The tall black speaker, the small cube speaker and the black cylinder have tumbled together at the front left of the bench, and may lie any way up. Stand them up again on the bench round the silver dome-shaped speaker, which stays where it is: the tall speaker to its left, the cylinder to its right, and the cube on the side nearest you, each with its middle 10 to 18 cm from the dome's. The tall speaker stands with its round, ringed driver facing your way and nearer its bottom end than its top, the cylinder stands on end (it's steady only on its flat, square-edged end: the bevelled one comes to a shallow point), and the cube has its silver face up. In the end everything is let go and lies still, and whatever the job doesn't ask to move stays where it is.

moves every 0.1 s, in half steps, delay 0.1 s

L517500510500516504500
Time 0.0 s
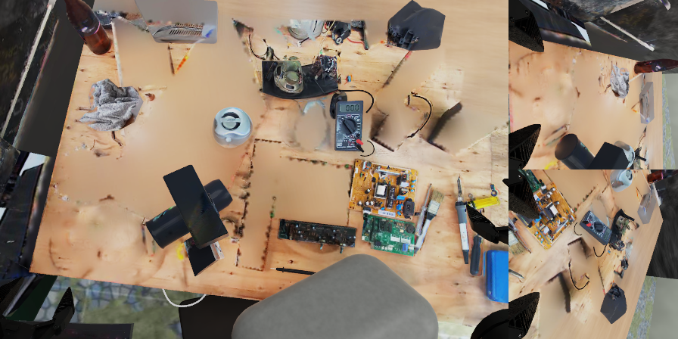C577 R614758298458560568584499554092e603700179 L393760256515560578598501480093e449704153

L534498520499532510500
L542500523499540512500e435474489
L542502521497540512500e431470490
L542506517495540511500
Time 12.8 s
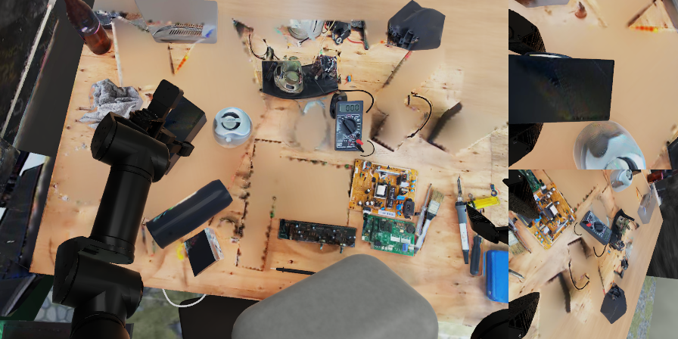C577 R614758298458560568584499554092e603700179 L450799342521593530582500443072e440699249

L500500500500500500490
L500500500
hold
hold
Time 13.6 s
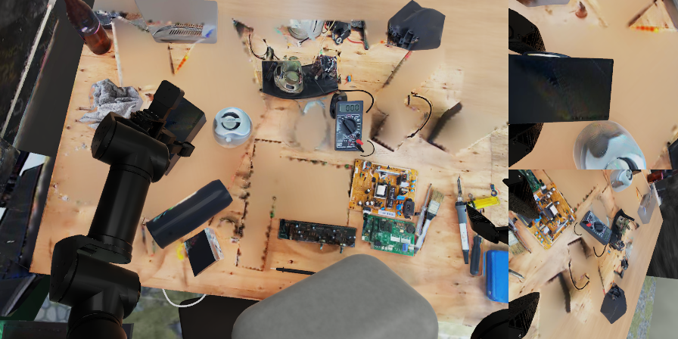C577 R614758298458560568584499554092e603700179 L450799342521593530582500443083e439698249

L498498502500500500510
hold
hold
L498498504
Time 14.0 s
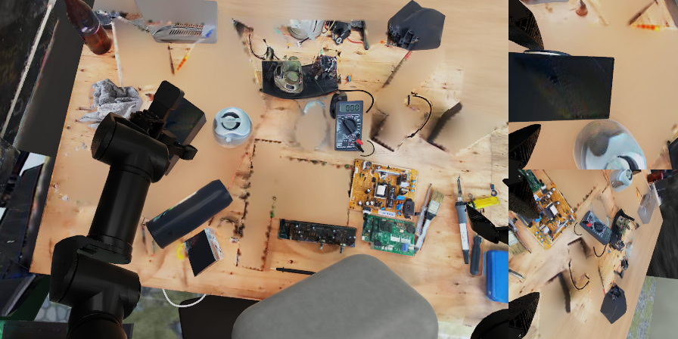C577 R614758298458560568584499554092e603700179 L450799342521593530582500443093e439698249

hold
hold
hold
L495498493513500491500
L490496485526500481500
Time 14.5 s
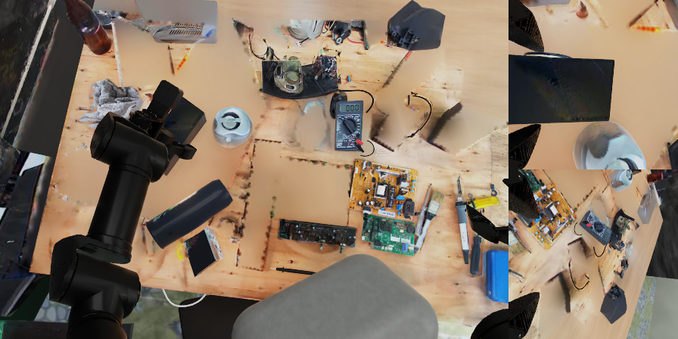C577 R614758298458560568584499554092e603700179 L451797343524591534582500442093e437700246

L481506474515498488500
L481510472513498489500
L499496490522500486500
L483506476517498488500
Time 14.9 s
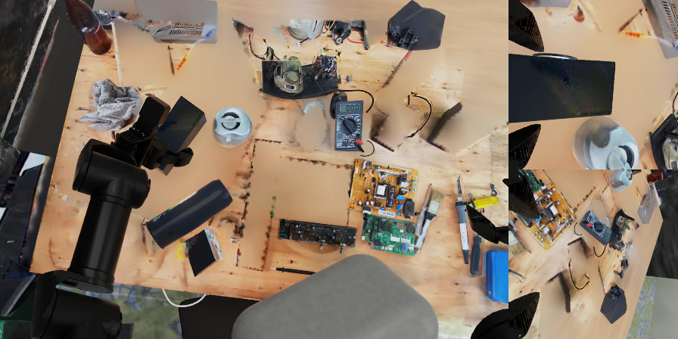C577 R614758298458560568584499554092e603700179 L449797340532582547582501443093e430705235

L488508481507498493500
L493502489507500493500
L495498493511500491500
L488506483511498491500
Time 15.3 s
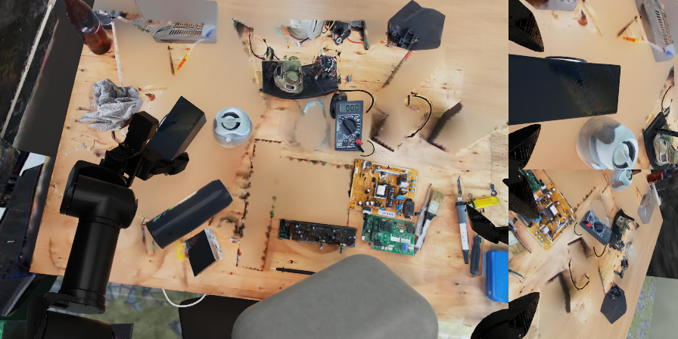C577 R614758298458560568584499554092e603700179 L447797338537576553582500443093e427707227

L488508481511498491500
L490506483511498493500
L491506487504498496460
L495506491500500498460
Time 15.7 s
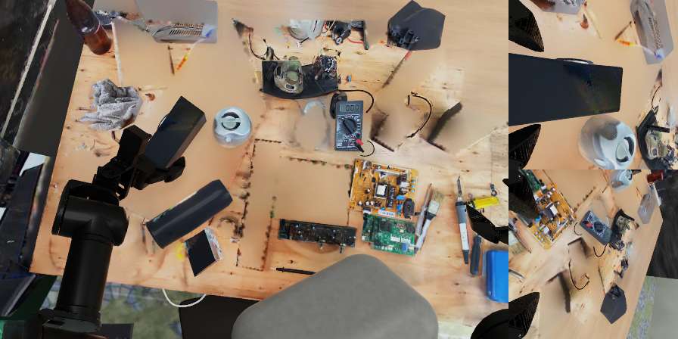C577 R614758298458560568584499554092e603700179 L446797336540570559582500443089e426709223

L498502498500500500461
L498502500498500500476
L500502500498500500479
L498502500500498500479
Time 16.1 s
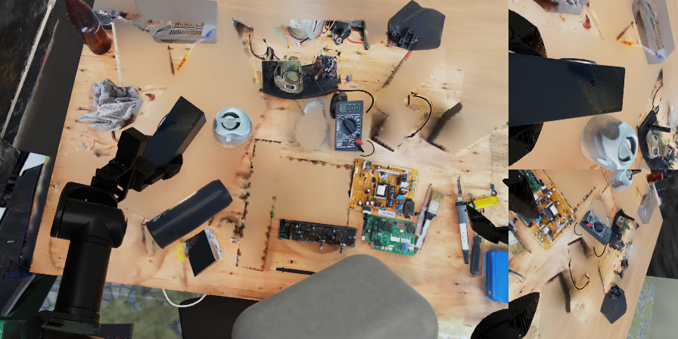C577 R614758298458560568584499554092e603700179 L445797336541570558582500443071e426709222

L498502498500498500479
hold
hold
hold
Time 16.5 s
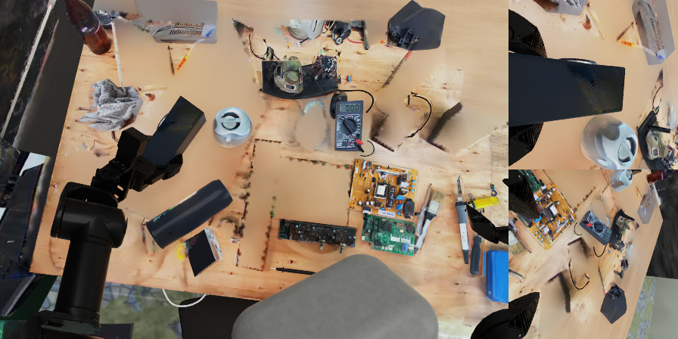C577 R614758298458560568584499554092e603700179 L445797336540570559583500444071e425709221

hold
L500468500498494498490
L502434500497488494490
L505422509499478488490
L506428515500468486490
L509444509498466484490
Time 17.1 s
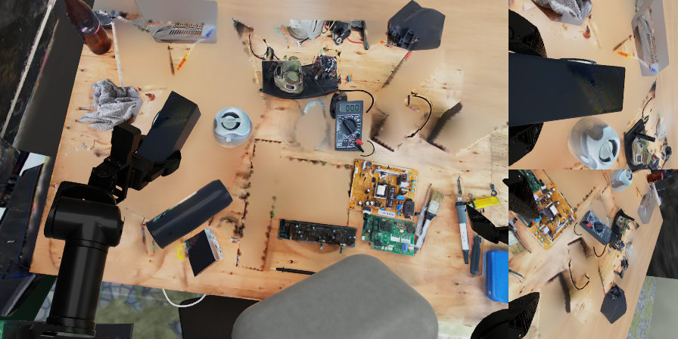C577 R614758298458560568584499554092e603700179 L444787335534571561591492459071e425710217

L513446509498466482490
L509448511496466479490
L509450513496466479490
L508454515496466477490
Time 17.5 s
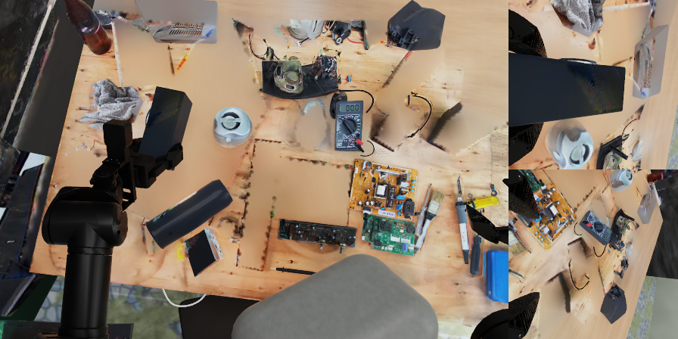C577 R614758298458560568584499554092e603700179 L445780335527571565596479483071e431713213

L511456513497468475490
L507462511495468475490
L505464513495468475490
L507466513495470473490
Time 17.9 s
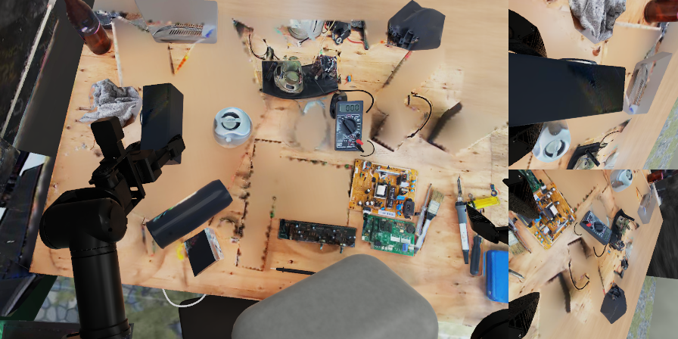C577 R614758298458560568584499554092e603700179 L447775334523571566593463507071e441717214

L506466515495470471490
L504466517495470471490e536502520
L504468517495470471490e530500519
L501474512491470473490
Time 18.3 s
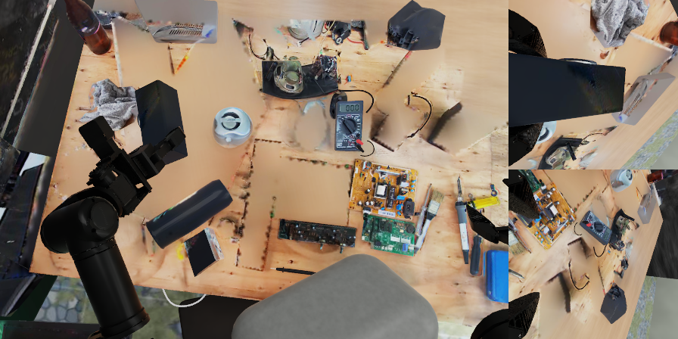C577 R614758298458560568584499554092e603700179 L448772335523571566580448529071e450718218

L503476512489472473490
L506470517491472471490
L501476512489472473490
L503482508485476472490
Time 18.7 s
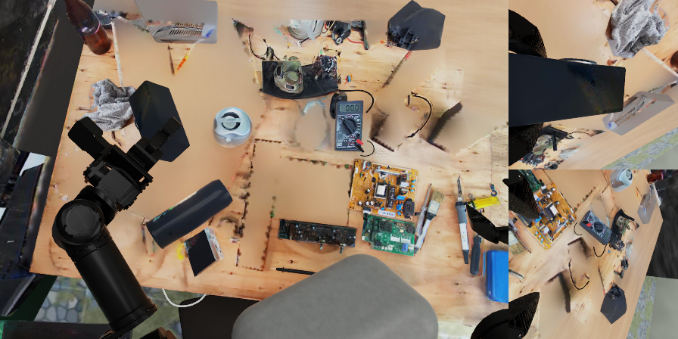C577 R614758298458560568584499554092e603700179 L449769335524573564561438549071e454717221

L505482509485478472490
L503480512485478470490
L505482511485478470490
L505482511483478472490e491494513
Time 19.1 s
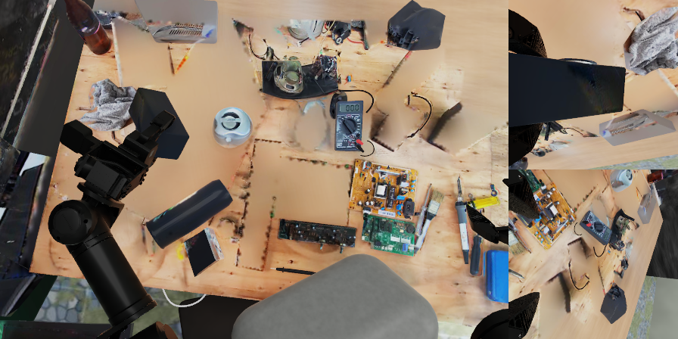C577 R614758298458560568584499554092e603700179 L449767335529576558538435566071e453717224

L509482509481480472490
L507484509481484472490
L507482513483482470490
L507484513481480472490
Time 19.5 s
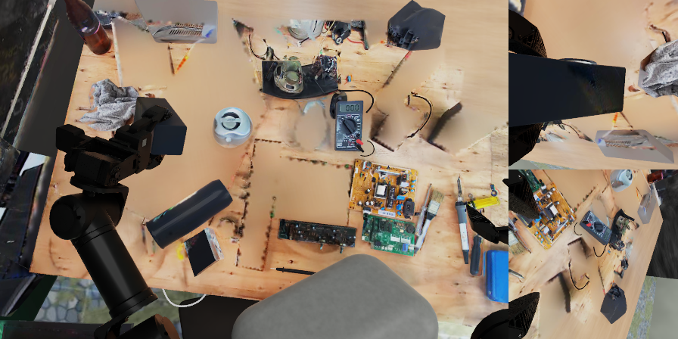C577 R614758298458560568584499554092e603700179 L451765335538578551515441579071e453715227

L507488509479482473490
L509488509479484473490
L509488511479482473490
L509492511479482473490e486490519
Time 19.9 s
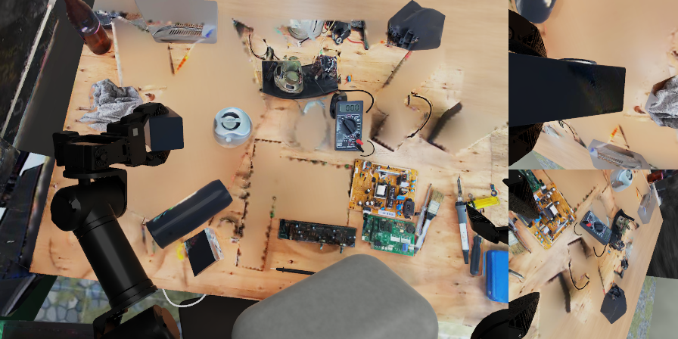C577 R614758298458560568584499554092e603700179 L452765335546578543493455589071e452714231

L509496511477484475490e484488520
L501502506474486477490
L503500508474484477490
L503500510474484477490
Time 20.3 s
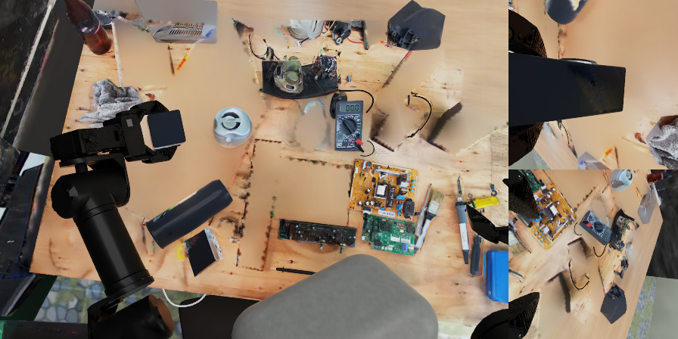C577 R614758298458560568584499554092e603700179 L453767335555576534476476594071e449711236

L507502511474484477490e473478529
L507508511473484475490e464474530
L499520506472486481490
L501518506483492488490
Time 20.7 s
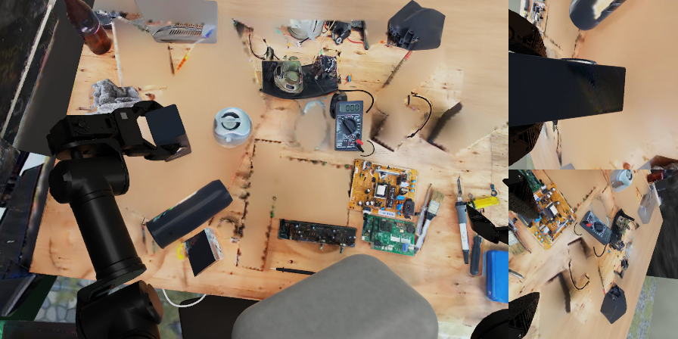C577 R614758298458560568584499554092e603700179 L454770335564572525463500593071e445707241

L501512508495498493490
L497510508e472490503
L495508506500498498490e470492499
L494510501
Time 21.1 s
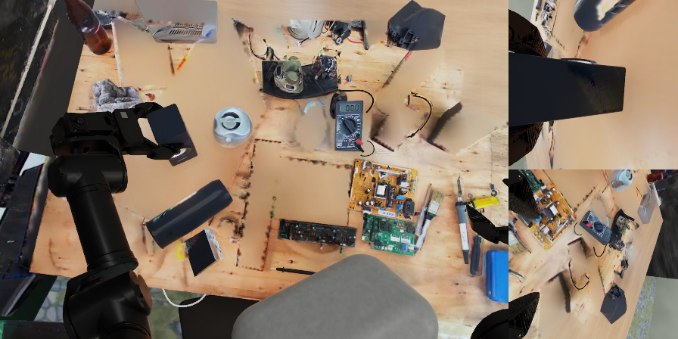C577 R614758298458560568584499554092e603700179 L455773336567570525462504592071e442704244

L498510502498500502490
L499506506
L497504508500498500490e477490504
L497500506e476492499
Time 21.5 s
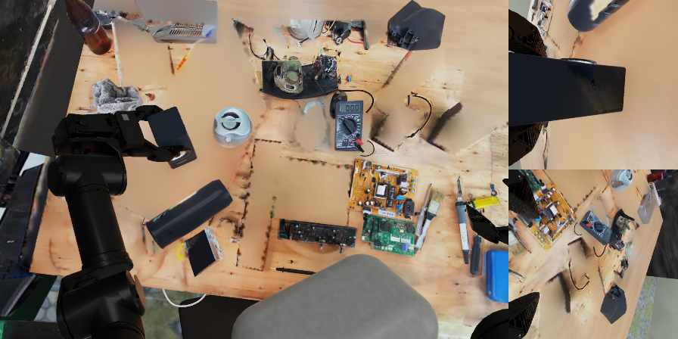C577 R614758298458560568584499554092e603700179 L456775336567570525461506592071e440703244

L494502499
L496500502
L496500502
L496500502
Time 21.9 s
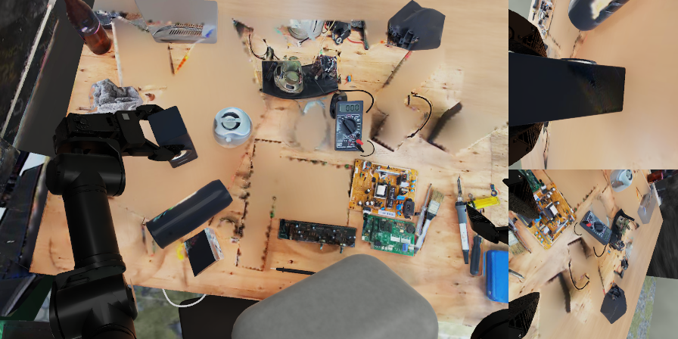C577 R614758298458560568584499554092e603700179 L455775336567571524461505592071e438703244

L496500502
L496500502
L496498502
L496498502
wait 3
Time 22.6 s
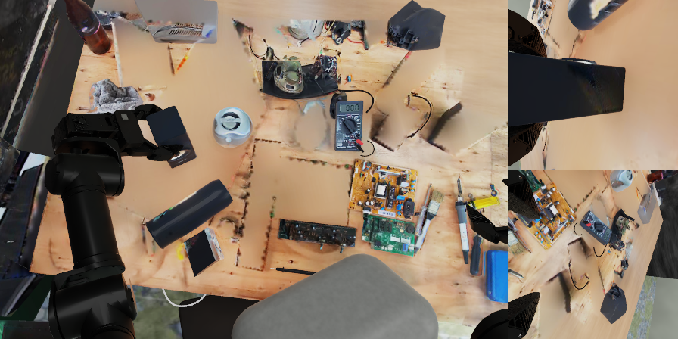C577 R614758298458560568584499554092e603700179 L455775336566571524461505592071e438702244

R470504501502490498500 L502500502500502498523
R439508501502482496500 L502500502500502498523
R422512499502476496500e529480495 L500498500500500500520
R450506500502484496500e537474494 L502500498500500500510e485500492
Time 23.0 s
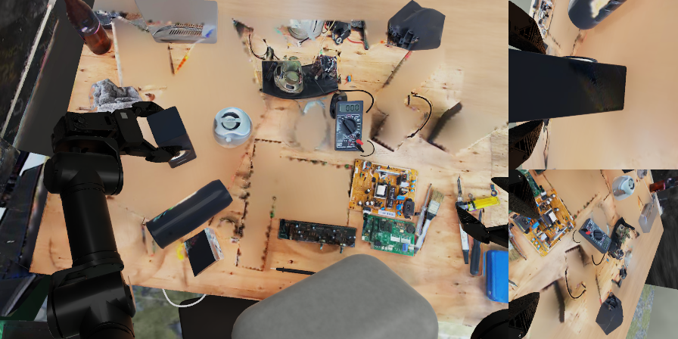C577 R605759299453560565579495562092e604699179 L454774337566571524461505592090e437702244

R450510494498484496500 L502504496e481496494
R436512495500480496500 L495510491
R422510499502476496500
R450508500502486498500e527486507 L504496502
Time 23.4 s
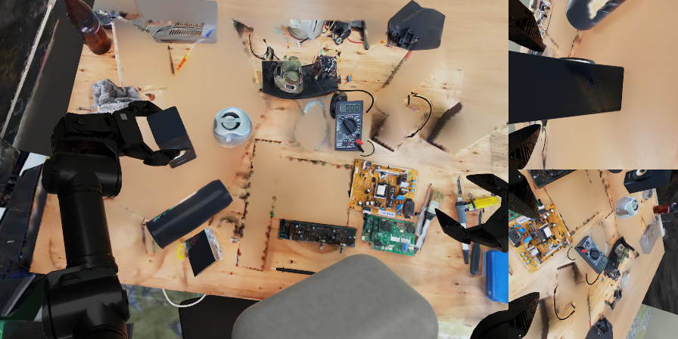C577 R594762298447561558570493571092e609696180 L454775336566571524461505592093e435702243

R449504502502484496500e531486510 L494480499
R436510495501478494500 L483464494e468502476
R420510499502476496500 L473458491e461502472
R449504502502484498500 L479482488
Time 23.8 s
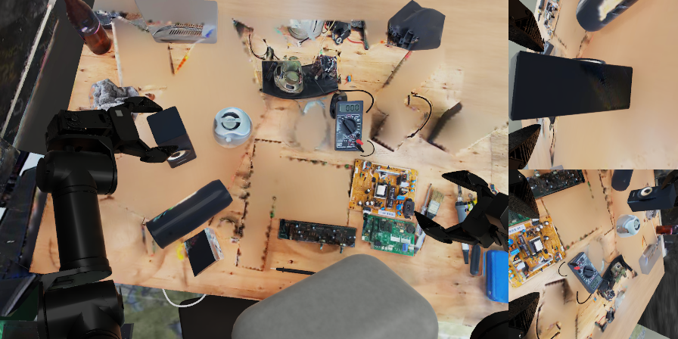C577 R582763298441562552560490579092e612696182 L451769336567570525461505592093e432702241

R449504502502484498500 L483480486
R437508501502480496500 L480472480
R421508501504476496500 L470464481
R450504500504484496500 L481478488
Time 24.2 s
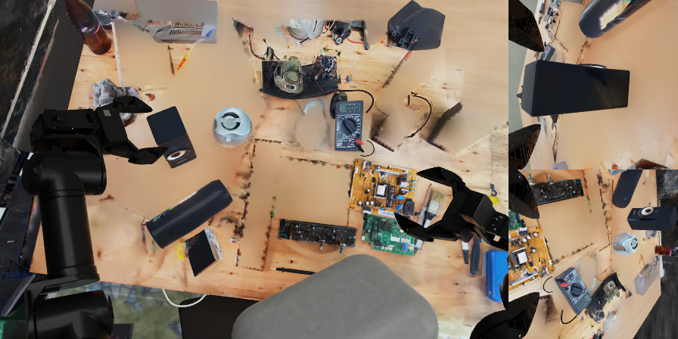C577 R571765298437563545549487586092e614697186 L447763334567571524462505592093e428703237

R448504500502486496500 L477488471
R436508501502482496500 L468492448e463508450
R419506503504476496500 L455492439e457506439
R451504503502484498500 L470498458
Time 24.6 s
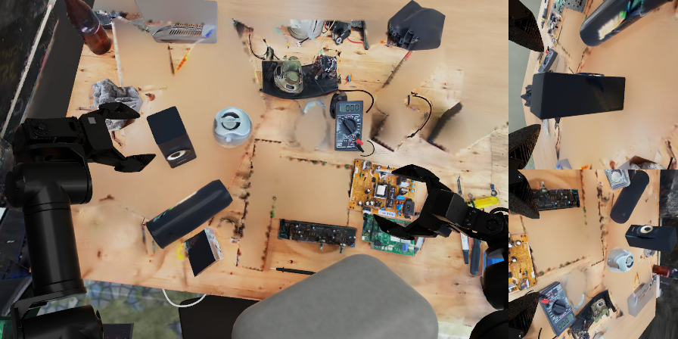C577 R559766298433563539538484591092e615699191 L440760326567570525461505592093e423704230

R452506501502484498500 L476496459
R440510499503480494500 L472492449
R422508499503476494500 L457494437
R448504500502484498500 L474498459
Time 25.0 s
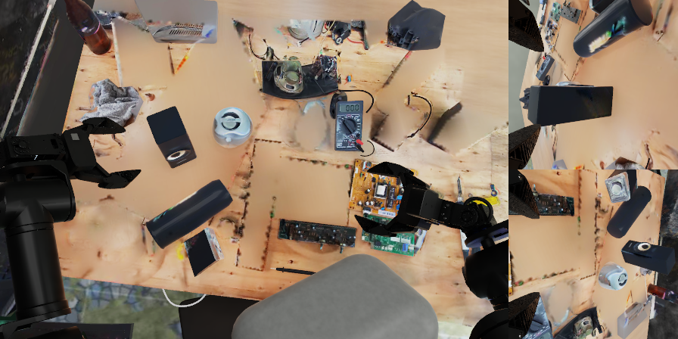C577 R548768298431565531525481595092e615702197 L434758318567571525461505592093e419704222

R449504502502484498500 L476496459
R440512499503480494500 L472490449
R423508502504476496500 L459492437
R450504500502486498500 L474496459
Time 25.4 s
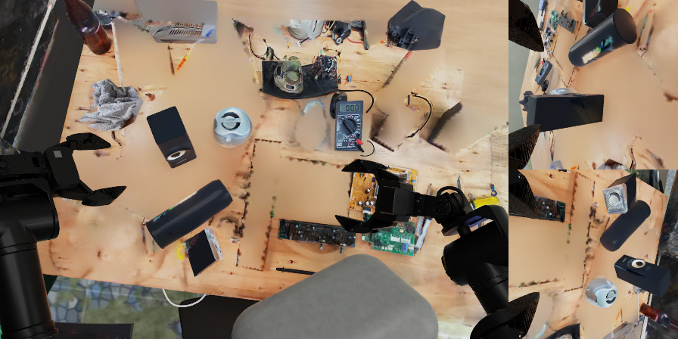C577 R536769298429566523512479597092e614705205 L427756309566571525461505592093e416704215

R451506503500486496500 L494500483
R438510499503480494500 L506500497
R423506502504476496500 L508502497
R452504501502484498500 L508502497
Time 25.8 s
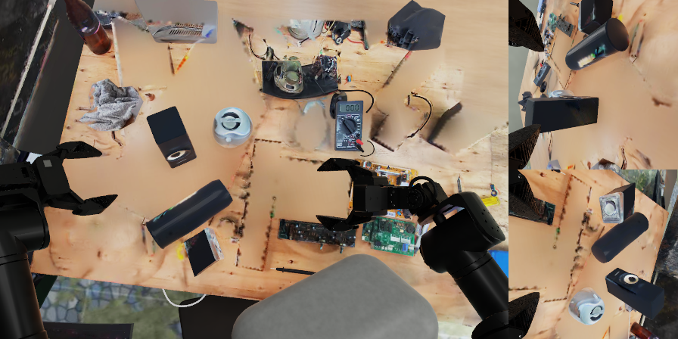C577 R525771298429568515499477597092e611709213 L426756307566571525461504592093e414704212

R449504502502484498500 L508502497
R437510501502480496500 L504502496
R421506501502478496500
R449504502502486496500
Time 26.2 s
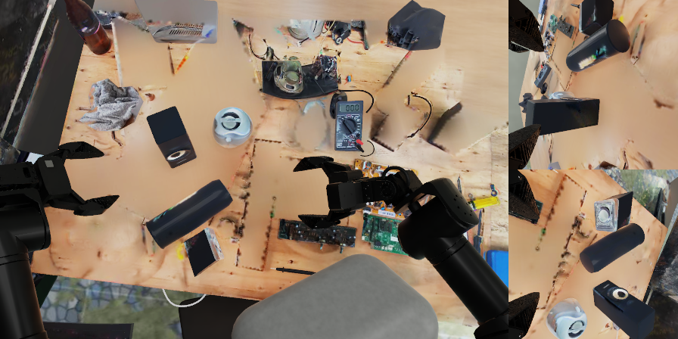C577 R513773298429570507486476596092e606712222 L427756307567571524461505592093e414704212

R449504502502484496500
R440510499502480496500
R421506501504476496500
R452504501502486496500
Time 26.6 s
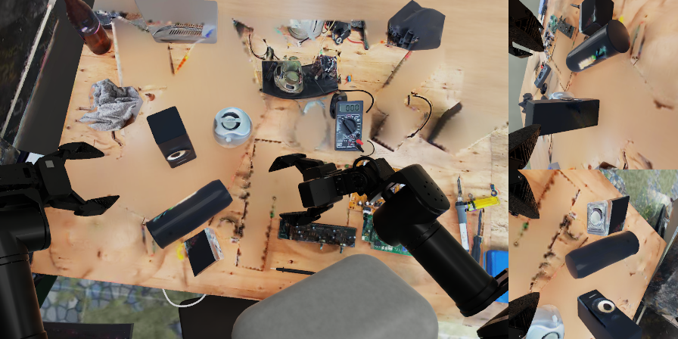C577 R502774298431572499473475593092e600714231 L427756307567570524461505592093e414704211

R449504502502486498500
R439510501502480496500
R428506500502478496500
R451504503502486496500
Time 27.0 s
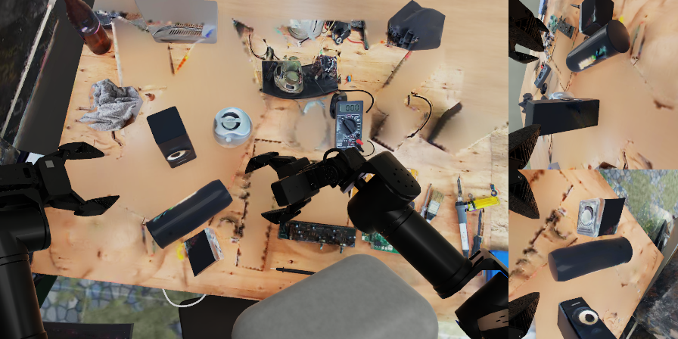C577 R491776298433574492462474589092e592715239 L427756307567570524461505592093e414704211

R462506502502488496500
R464506500502488496500
R462502500502488498500
R470502501500490498500e484490536
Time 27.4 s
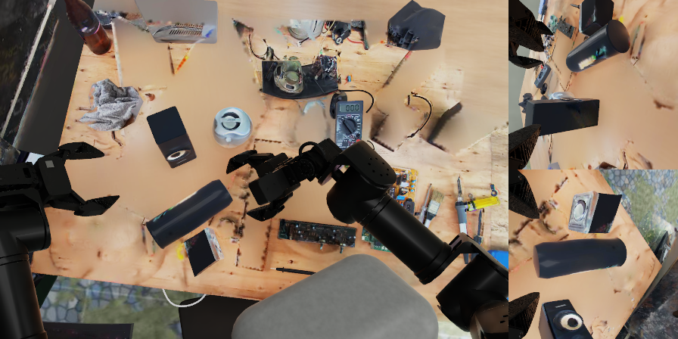C577 R483777299435575488454474585092e586715245 L427756307567570524461505592093e414704211

R478504502500492498500e492488535
R484504502502494498500
R488504501502496498500
R486502500500496498500
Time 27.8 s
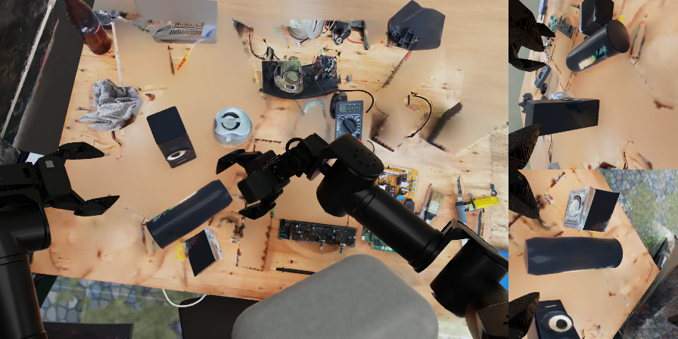C577 R480777299436576486451474583092e583713250 L427756307567570524461505592093e414704211

R484500500
R486500500500496500500e498490522
R488502499500494500500e499490524
R498504502
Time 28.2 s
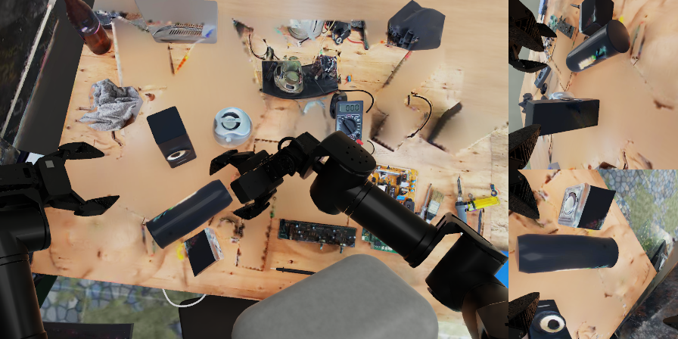C577 R477777299437576484448474582092e581713252 L427756307567570524461505592093e414704211

hold
hold
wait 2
R486526496500502500500
R473554491500504502500
